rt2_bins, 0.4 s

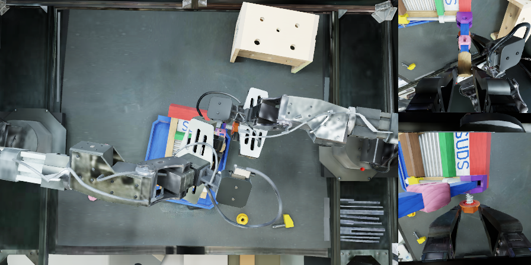R 41 -110 155, -8 28 -96, 97 -19 -14, 26. L -4 -55 291, 22 -56 -80, 91 -17 38, 22. Camera -4 -1 859, 5 -2 -100, 1 -100 2

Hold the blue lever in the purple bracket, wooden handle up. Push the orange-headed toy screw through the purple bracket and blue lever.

0 130 136 128 128 128 128 255 128 128 128 128 128 128 255
